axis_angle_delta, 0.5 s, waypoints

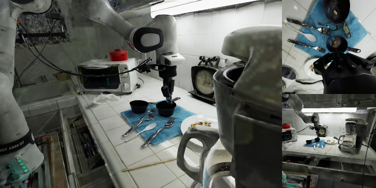R 601 -181 73, 2 -3 -100, 82 57 0, 7. Camera 162 -696 374, 47 81 -36, 85 -52 -7

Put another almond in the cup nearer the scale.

position: -0.6 1.3 -2.2; rotation: 0.14 0.12 0.98 10.3; gripper: 0.0
